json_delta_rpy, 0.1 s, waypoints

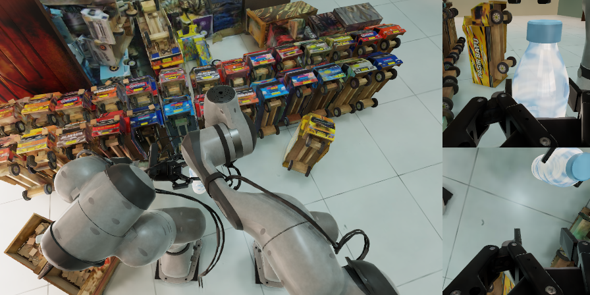R 240 37 342, 0 1 -100, 78 63 0, 50. L 229 122 247, 9 -99 -9, -100 -9 0, 60. Camera -155 21 1142, 48 2 -88, 4 -100 0

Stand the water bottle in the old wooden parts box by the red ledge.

{"right": {"position": {"x": 4.4, "y": -26.0, "z": 14.2}, "rotation": {"roll": -0.3, "pitch": 0.2, "yaw": 0.3}}, "left": {"position": {"x": -7.8, "y": 37.9, "z": 46.3}, "rotation": {"roll": -0.2, "pitch": 0.1, "yaw": -0.3}, "grip": 0.23}}
